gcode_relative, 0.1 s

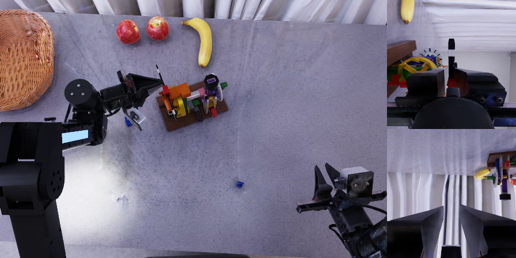R 259 -287 190, 91 9 -41, -10 99 0, 21. L 502 76 156, 33 -95 0, 0 0 100, 11. Camera 156 -5 766, 34 -1 -94, -3 -100 0

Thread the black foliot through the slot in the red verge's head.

T1 G91 G1 X0.0 Y0.0 Z0.0 A0.0 B0.0 C0.0 S19.8
T2 G91 G1 X0.1 Y0.1 Z0.6 A0.0 B-0.1 C-0.2 S35.9
